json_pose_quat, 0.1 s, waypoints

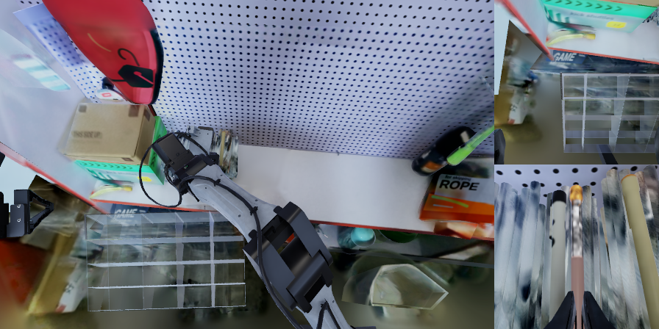R 478 73 84, 68 -7 -73, -14 -99 -3, 8. L 266 358 297, 45 -1 -89, 0 -100 1, 98. Camera 108 -30 706, 48 -2 -88, -5 -100 0
{"right": {"position": [0.478, 0.073, 0.084], "rotation": [0.011, 0.926, -0.069, 0.370], "gripper": 0.008}, "left": {"position": [0.266, 0.358, 0.297], "rotation": [0.006, 0.973, 0.004, 0.229], "gripper": 0.098}}

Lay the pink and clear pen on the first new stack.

{"right": {"position": [0.476, 0.071, 0.081], "rotation": [0.014, 0.928, -0.071, 0.365], "gripper": 0.000}, "left": {"rotation": [0.003, 0.974, 0.005, 0.226]}}
